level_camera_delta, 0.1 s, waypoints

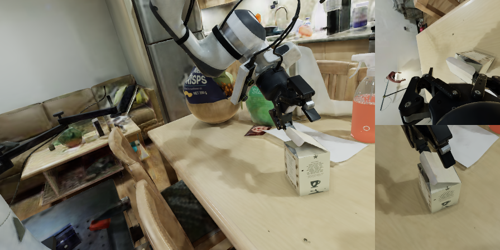R 208 260 435, 17 64 -75, -16 77 62, 88. Camera 416, -9 39 92, 97 23 0

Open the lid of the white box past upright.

R502504501501500498500
